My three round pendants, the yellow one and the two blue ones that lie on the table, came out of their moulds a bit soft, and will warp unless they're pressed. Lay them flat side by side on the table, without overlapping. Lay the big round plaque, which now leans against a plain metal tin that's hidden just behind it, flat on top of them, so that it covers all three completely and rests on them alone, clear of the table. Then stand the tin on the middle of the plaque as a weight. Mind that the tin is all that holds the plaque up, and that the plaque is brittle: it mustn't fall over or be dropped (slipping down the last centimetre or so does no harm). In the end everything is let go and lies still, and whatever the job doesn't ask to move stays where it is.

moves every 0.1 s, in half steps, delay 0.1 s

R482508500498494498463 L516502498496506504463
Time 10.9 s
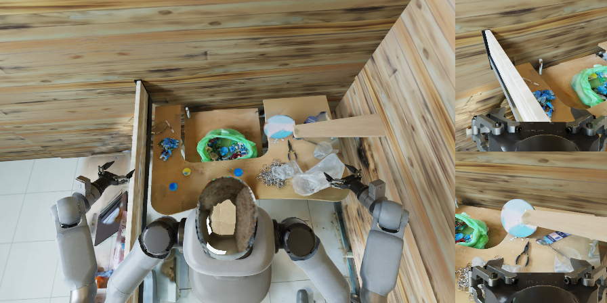C567 R614752338472559576594500534103e604723197 L384752343527559576593503464104e392723201

R462516500495486495463 L530504497495512509463
R422532501493472491472e527442505 L564506495490524517471e472430505
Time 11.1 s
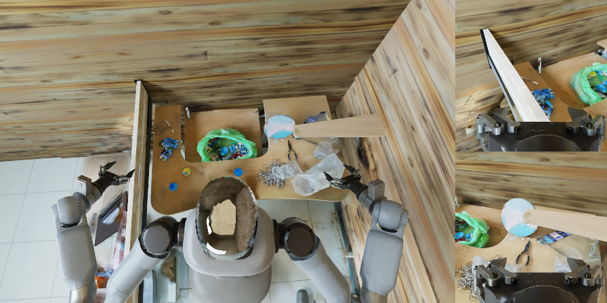C567 R612754338471560574593499538075e606721197 L387753343528561574592505460077e390720201

R393544500490464487491e540428513 L588510492485534524490e461408515
R373556495486458485500 L609514489481542528500
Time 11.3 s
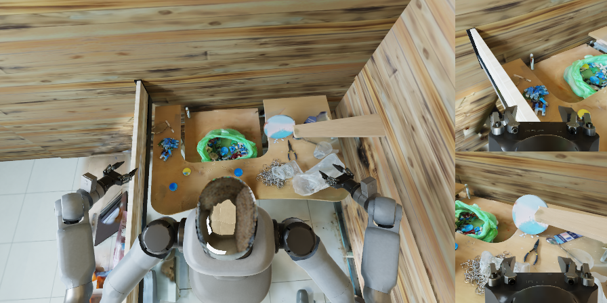C567 R602758339465564568587496549067e609716199 L395753342531567567586510450067e387713203

R367556495486454484500 L613516489481544530500
R365556500488454483500 L615516489481546530500e439426567
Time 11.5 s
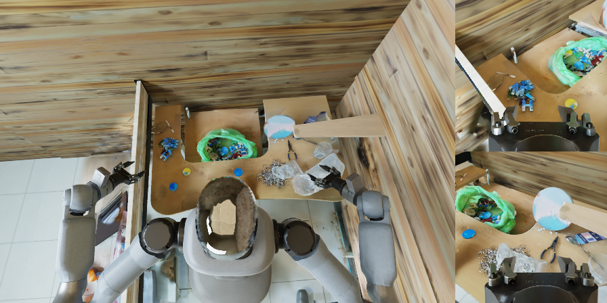C567 R592762338460568562581494559067e613712202 L403755341532573560579514440067e383707206

R365556502488456485500e579452591 L615516487481546530500e434428588
R366558504488456485500e585450621 L595536483480544533500
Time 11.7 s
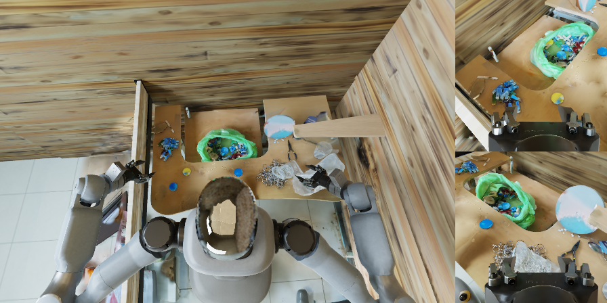C567 R576769339455574550567491573067e623707213 L417757340532582547563518425067e375700216

R367562503486456485500 L579550483480546533500
R372564511488460485500 L548574482479546531500
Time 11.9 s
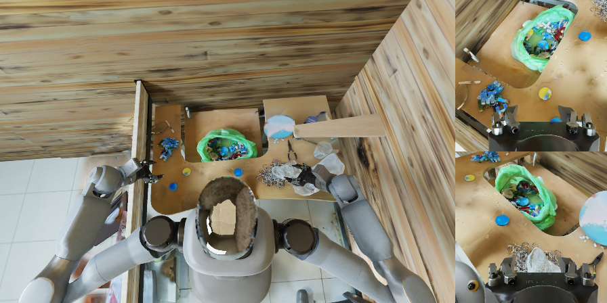C567 R562776340452579539555492583067e631703228 L425761339529589536548520414067e368695228

R377566518488462487500 L524594481479544529500
R380568520488464487500 L510606481479542529500e467526617
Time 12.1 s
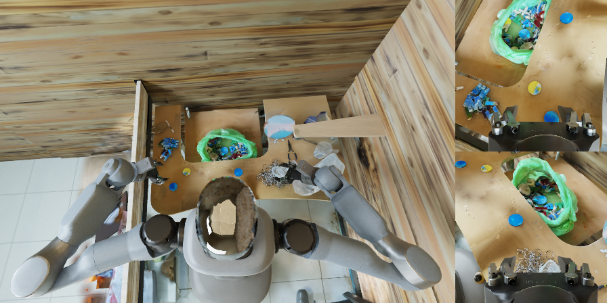C567 R549782342451582530542493590067e637700248 L427771337523594525531518406067e364693240

R389570529490466487500 L502610482479542529500e473540618
R389572529490466487500 L502614482479542529500
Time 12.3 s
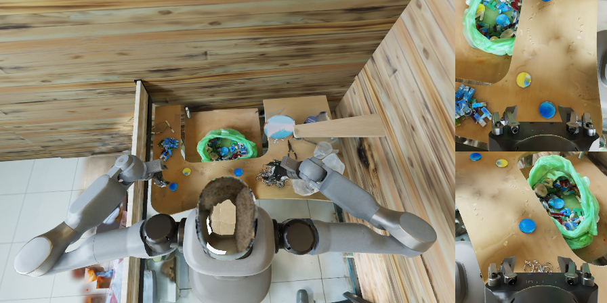C567 R536789345452585521530494595067e638698272 L427782335515598516514513402067e361696252

R393574531490468487500 L498616484479542529500
R405580529490472487500 L496616482482532520500
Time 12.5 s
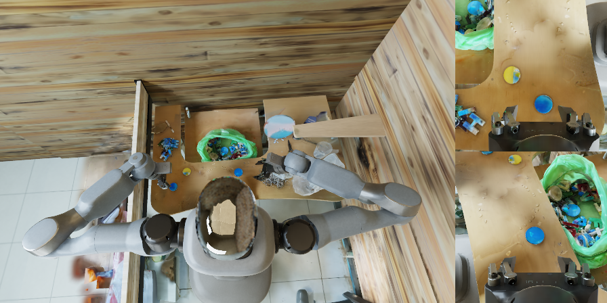C567 R525796348453588512518496598067e633697294 L427794334506600507497508400067e360700264

R417588534493476489500e405504666 L490612487488522516500
R449574526495484493500e423498614 L487584493493512509500
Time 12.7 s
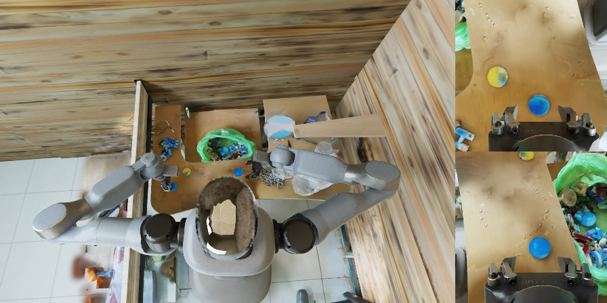C567 R515805350455589505509499600067e624698311 L426805333501600503488503401067e360704273

R478556521497492494500 L492556497495506505500
R495528513 L492526501
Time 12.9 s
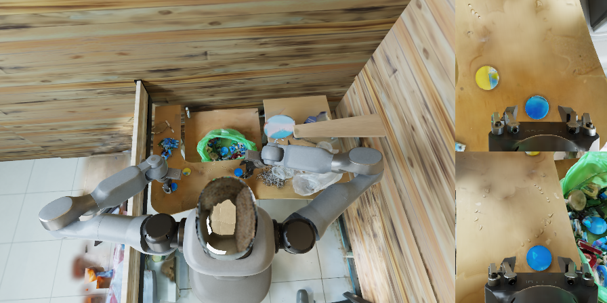C567 R512810352457590503505499600067e619698319 L425811333499600501486501401067e361705276

R498512504 L498508500
hold
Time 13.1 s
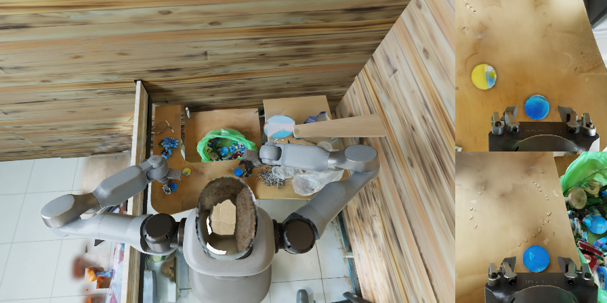C567 R512811353458591503505500600067e618698320 L425812333499600501486500401067e361705277

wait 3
R500504500 L498506500
R498508498 L498510500
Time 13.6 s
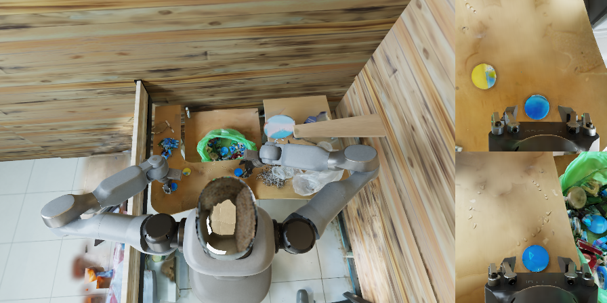C567 R512812353458591503505500600067e617699320 L424812333499600501486501401067e361706277

R498510498 L498510500
R498510498e484478516 L498510500
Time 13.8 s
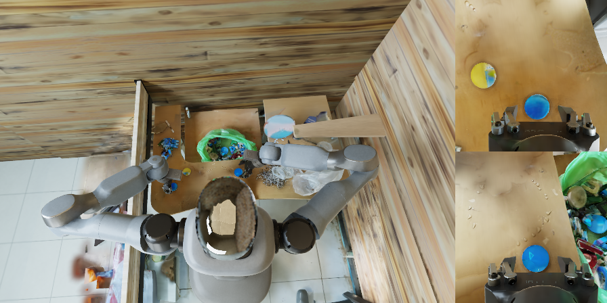C567 R512813352458591503505500600067e617698321 L424813333499600501486501401067e361706277

R500508500e482472518 L498510502
R502506504 L498510500e501486508
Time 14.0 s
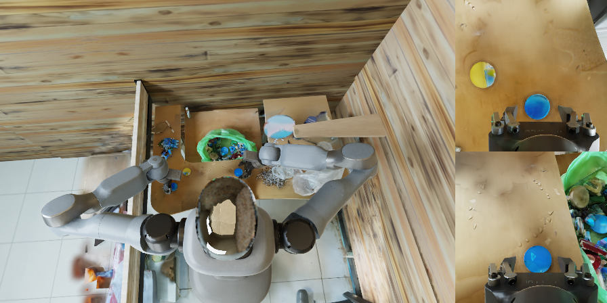C567 R511814352457590502505500600067e615697322 L424814333499600501486501401067e361705278

R500508502 L498510500e501484508
R498508500 L496506504
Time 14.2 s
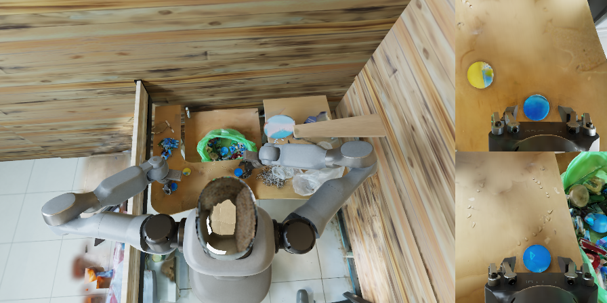C567 R512814352458591503505500600067e615696323 L423816333499600500486500401067e361704279

R498510500e485486514 L498506504
R500510500e482482516 L500510502
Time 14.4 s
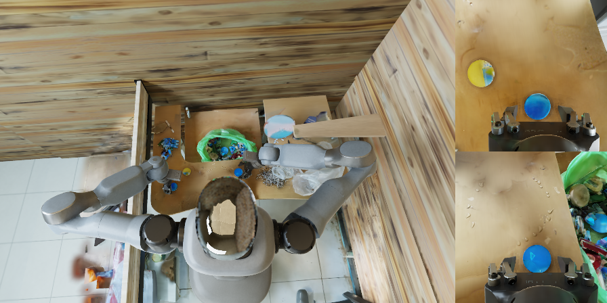C567 R511816352457590502506500600067e614695324 L423816333498600501486501401067e361704279

R502508504 L502508500
R502508504 L502510498
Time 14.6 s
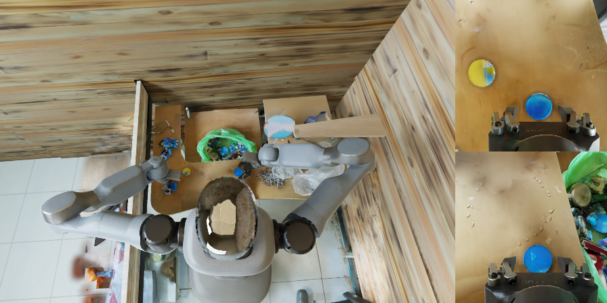C567 R511816352457590502505500600067e612694325 L423817334498600501486501401067e361704279

R500508502 L502510498e501484512
R500500500 L500500500
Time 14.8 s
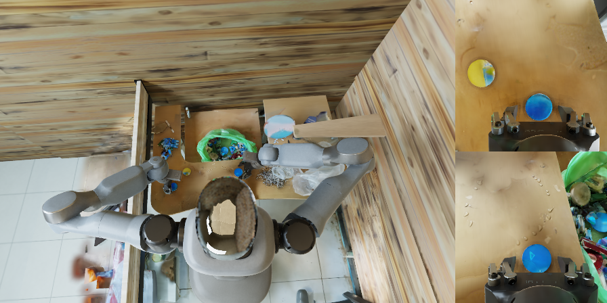C567 R511817352457590503505500600067e612694326 L423817334499600501486501401067e361704279

R500500500 L500500500
hold
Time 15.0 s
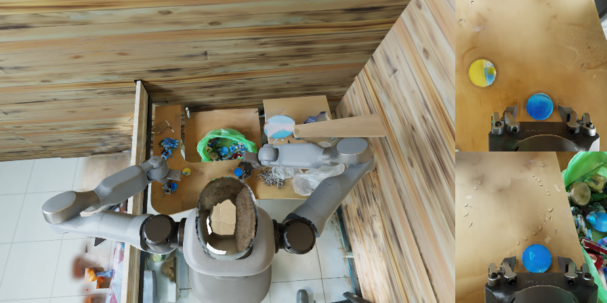C567 R511817353457590503505500600067e612694326 L423817334499600501486501401067e361704280

hold
R500498500500500500490 L502498502502500500490
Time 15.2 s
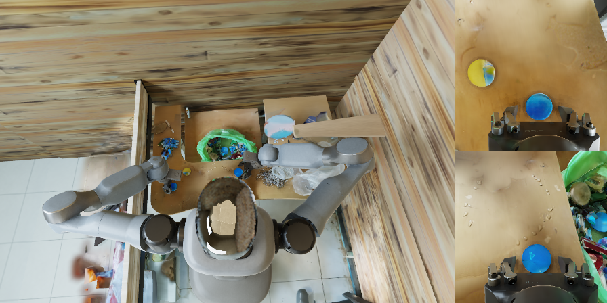C567 R511817352457590503505500600067e612694326 L423817334499600501486501401067e361704280

R500498500500500500490 L502496502502500500490
R500498500500500500473 L502496500500500500470
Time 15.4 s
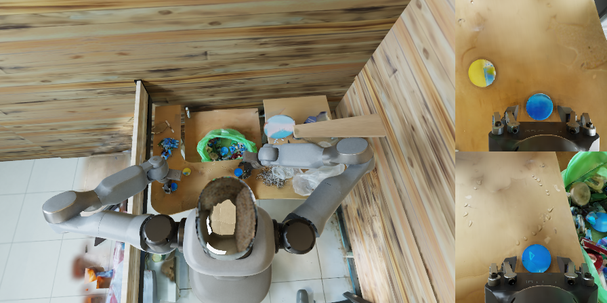C567 R511817353457590503505499600059e612694326 L423817334499600501485501401059e361704280

R502498498500500500478e491484507 L500498500500500500475e501484506
R502500496500500500486e489480509 L498498500500500500483e501482508
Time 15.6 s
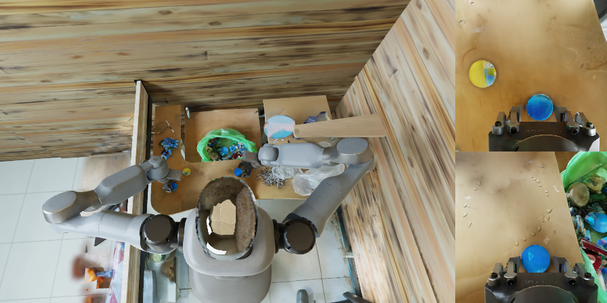C567 R511816353457590503506499600046e612693326 L423817334499600501486501401043e361703280

R502500496500500498493 L498498500500500500492
R500492498498500500493 L500492500500500500492
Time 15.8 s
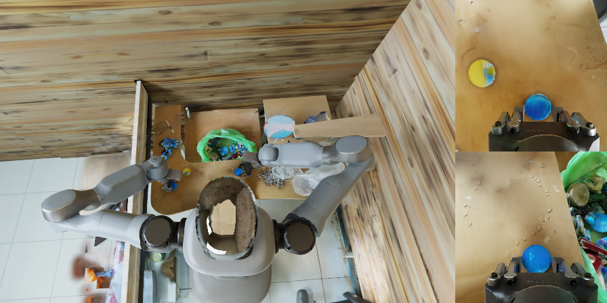C567 R511816353458591503506499600046e611692326 L423816334499600501486501401043e361702280

R500484498500500500493 L500484500500500500492
R500468502 L500470500
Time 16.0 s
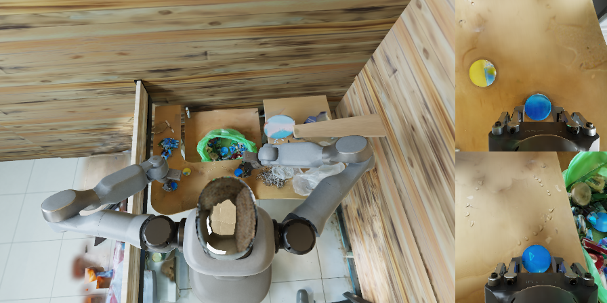C567 R512816352458591502505500600046e611691326 L423815333498600500485500401043e361702280

R498458504e497458494 L502458504
R496470504e494464501 L502472504
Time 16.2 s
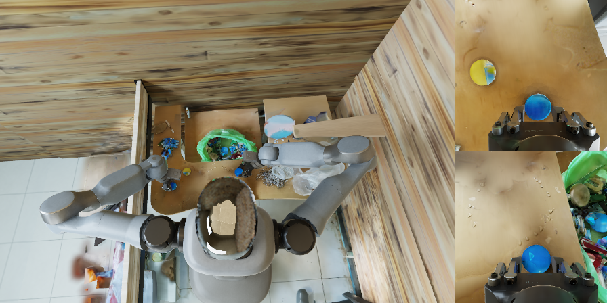C567 R512813352458591503506500600046e612690326 L423813333498600500486500401043e361702279

R498488502 L502490504
hold
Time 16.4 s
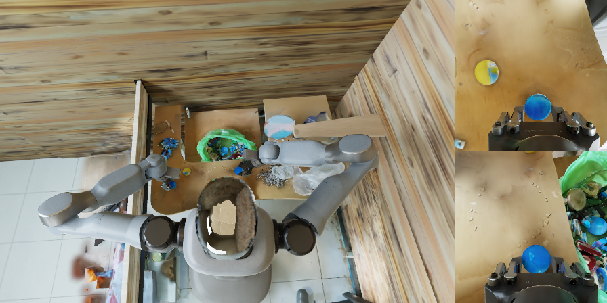C567 R512811352458591503505500600046e611687325 L423810334498600501485501401043e361702278

R498496502
R498498502
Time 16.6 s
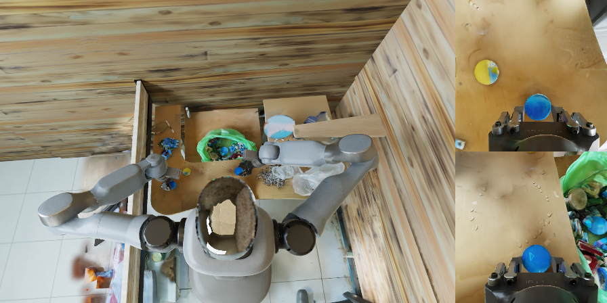C567 R512811352458591503505500600046e611687325 L423810334498600501485501401043e361701278

hold
hold
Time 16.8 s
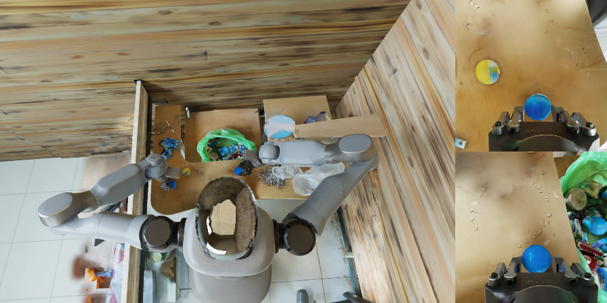C567 R511811352458591503506499600046e611687325 L423810334498600501486501401043e361701278

hold
hold
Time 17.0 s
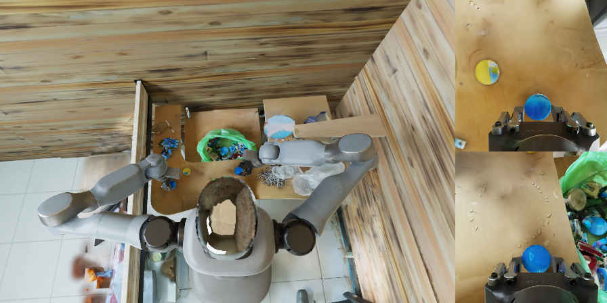C567 R511810352458591503506499600046e611686326 L423810334498600501486501401043e361701278

hold
hold
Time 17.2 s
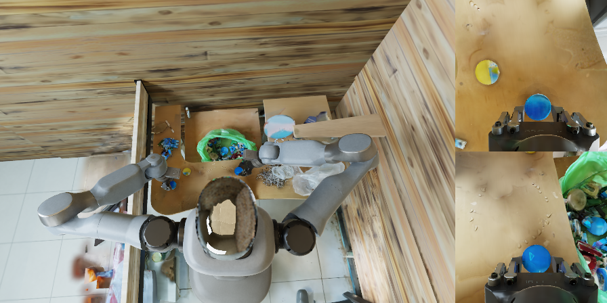C567 R511810352458591503506499600046e611686326 L423810334499600501486501401043e361701278

R484498500 L521498506500504500490
R468498498 L539498510500510500490
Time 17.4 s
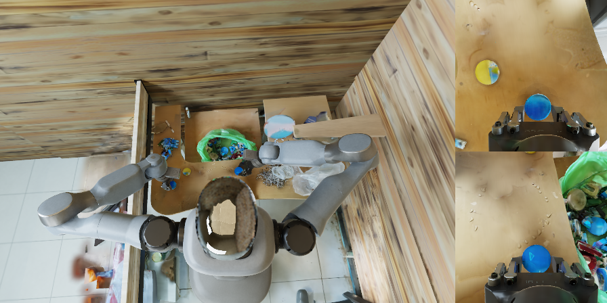C567 R510810352458591503506499600046e610686326 L424810334499600501485501401043e361701280

R449498498 L571496518502520500490
R443500495e452496538 L589494524502524500490
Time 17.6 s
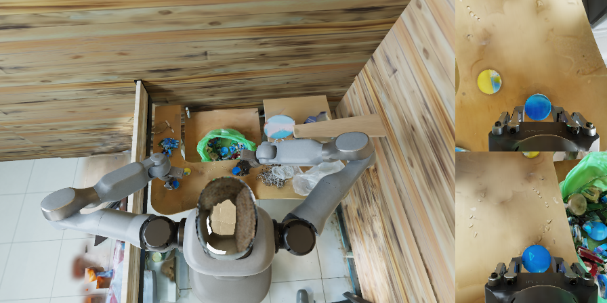C567 R506810352458591503506499600046e607687329 L431810336498600501479501402043e363701287

R439498497e446492540 L577514519500520500490
R442498501 L550534514500512500490
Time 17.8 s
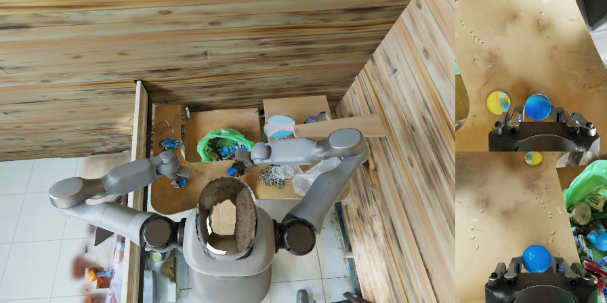C567 R499810351457590503506500600046e602686333 L440810338499600502470502405043e366702296

R442498503 L519538506
R441498499 L502528500e513488529
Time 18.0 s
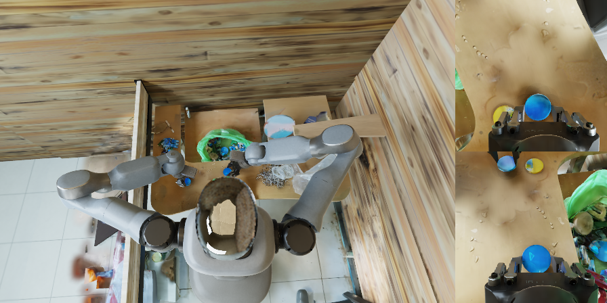C567 R493810351458591503506499600046e597687336 L443814339500600502468502405043e368702301

R441498499e437488531 L496516498498498502514e508484517
R439498499e431482532 L496504504500500502513
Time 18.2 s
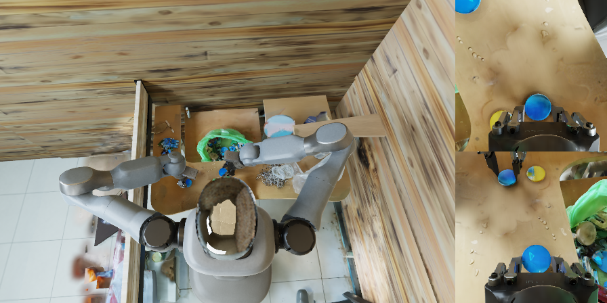C567 R487809350457590502506500600046e591687339 L442816338500600501469501405044e369701303

R442498503 L495474505502500502510
R442498503 L490448503
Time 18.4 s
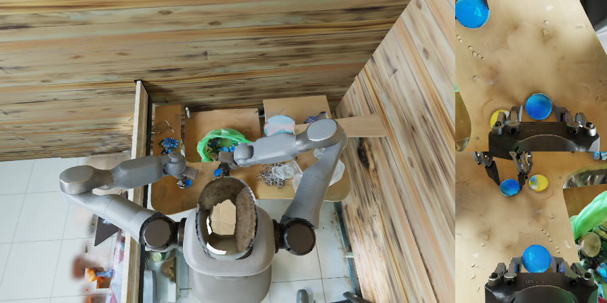C567 R481809350458591503506500600046e585686342 L442815339499600501469501405054e368700302

R440498501 L461424515499500492500
R438498501e438496519 L433416526496500484500
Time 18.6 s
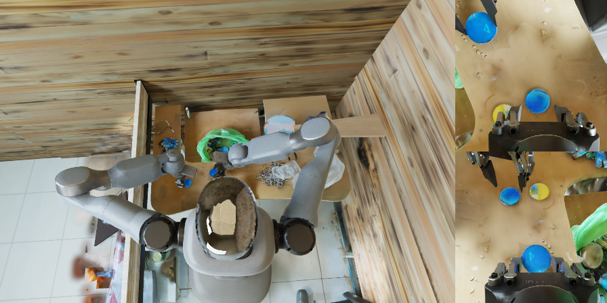C567 R475809349458591503505500600046e580686344 L440807338502600500467500406054e366698295

R417500500e420500523 L405418545496496482500
R402498501 L397426550496496480500
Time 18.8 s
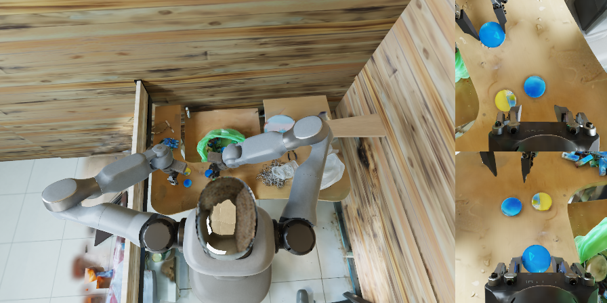C567 R467809349458591503506500600046e572687346 L431799341509600497467500406054e362697284

R417518500 L403442548496494484500
R440538503 L416452540499496488500
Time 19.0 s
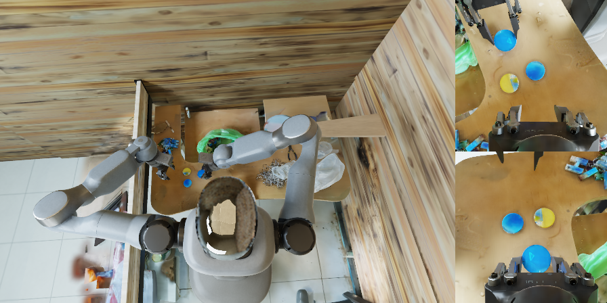C567 R460809348458591503505499600046e566688348 L423794344514599496468500405054e361698278

R474540503 L449468526499498492500
R493530505 L468482516
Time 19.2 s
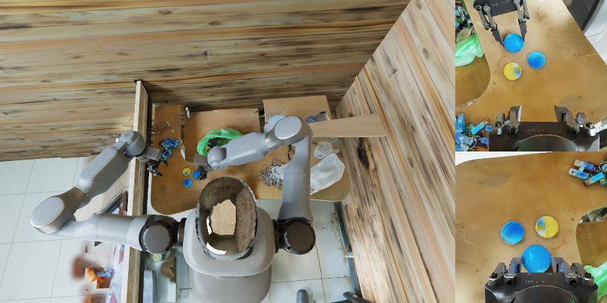C567 R454814347457590502505500600046e561693349 L415789348518598495469501405054e360698274

R501516508500500500514 L487492506
R500506504500500500513 L495496505
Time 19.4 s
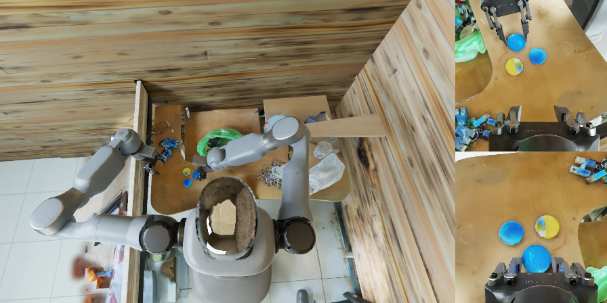C567 R454816348458591503505500600048e560694349 L414789349519598495469501405054e360698274

R498500504500500500510
hold
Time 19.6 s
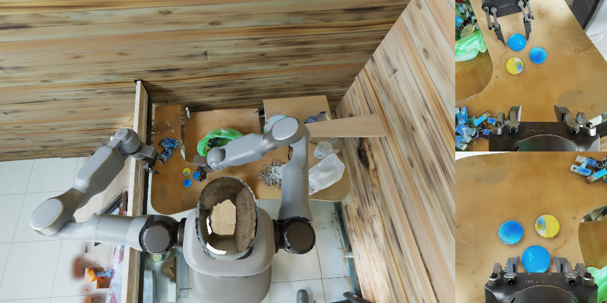C567 R454816348458591503505500600057e560694349 L414789349519598495469501405054e360698273

hold
hold
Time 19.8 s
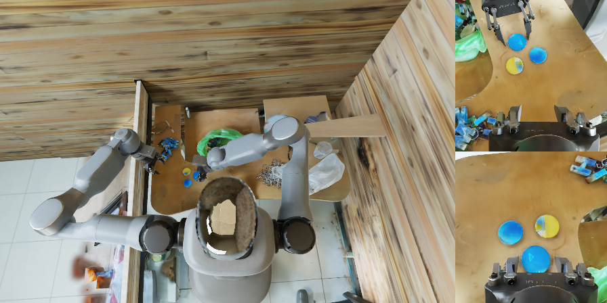C567 R454816349458591503505500600057e560694349 L414788349519598495469501405054e360698273

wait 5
R504474502
R508446503
R532412518
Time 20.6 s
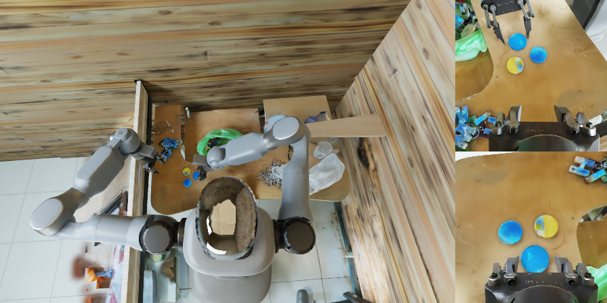C567 R455811349458591503505500600057e562690349 L414788349519598495469501405054e360698274

R556394528500500498500
R578396547497500492517
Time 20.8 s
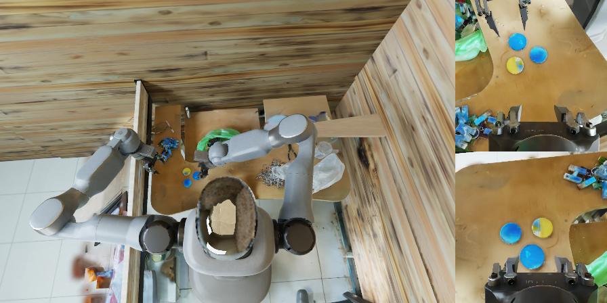C567 R461801352459591502505500600057e568683347 L414788349519598495469501405054e360698274

R586406550497498490517
R598424567496498486512e523390455
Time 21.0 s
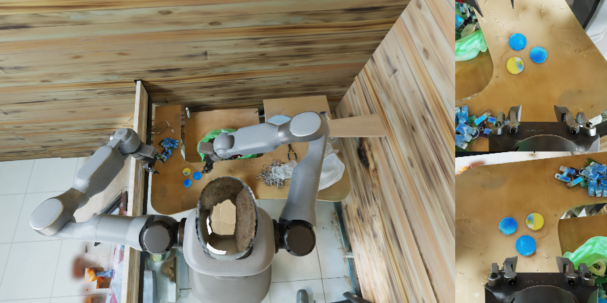C567 R469792356462592499504502600071e573673343 L414788349519598495469501405054e360698274

R607436572494498481500e499390454
R610440584497498478500
